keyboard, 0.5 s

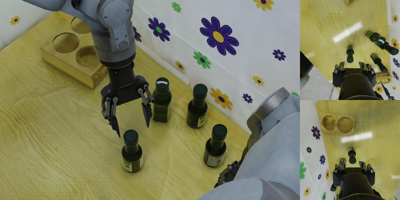R 164 909 397, -16 97 19, -74 1 -67, 62. L -35 900 492, 14 93 -35, 92 1 39, 61. Camera 1065, 0 85 53, 100 0 0

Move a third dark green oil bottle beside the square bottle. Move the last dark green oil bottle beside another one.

R> a6 r31 w37 e7 L> d58 r25 w44 q13
